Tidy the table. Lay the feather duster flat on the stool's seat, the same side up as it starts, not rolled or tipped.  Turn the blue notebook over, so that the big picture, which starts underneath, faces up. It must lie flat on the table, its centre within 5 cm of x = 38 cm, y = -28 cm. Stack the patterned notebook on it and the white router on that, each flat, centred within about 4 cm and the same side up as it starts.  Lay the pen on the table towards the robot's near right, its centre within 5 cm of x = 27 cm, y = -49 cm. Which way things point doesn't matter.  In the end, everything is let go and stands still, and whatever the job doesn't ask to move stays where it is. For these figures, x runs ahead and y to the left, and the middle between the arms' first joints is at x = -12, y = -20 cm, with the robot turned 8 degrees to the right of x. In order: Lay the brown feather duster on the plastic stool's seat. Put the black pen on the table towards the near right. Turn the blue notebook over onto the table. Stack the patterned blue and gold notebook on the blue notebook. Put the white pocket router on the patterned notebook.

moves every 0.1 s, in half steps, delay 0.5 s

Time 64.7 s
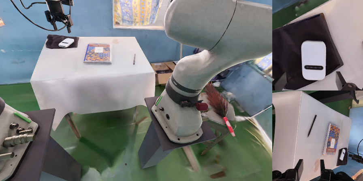C547 R557551463432567470438426473035e570460378 L394595450500600499598500481088e400466350

L500514504
L500510500
L500512500
L498504503500500500460
L499500502500500500460
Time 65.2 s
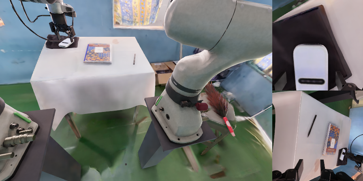C547 R557551463432567470438426473035e570460378 L394608450500600500598500480088e399472355

L500500500500500500460
L502502501500500500460
L500502500500500500460
L500502500500500500460
L511460498500500500460
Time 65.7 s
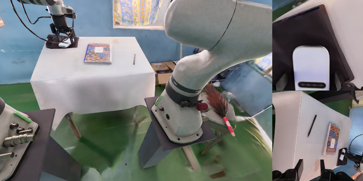C547 R557551463432567470438426473035e570460378 L394611450500600500598500480080e399474356

L520420494500500500460
L548394481
L566404471
L546458480
L514490492
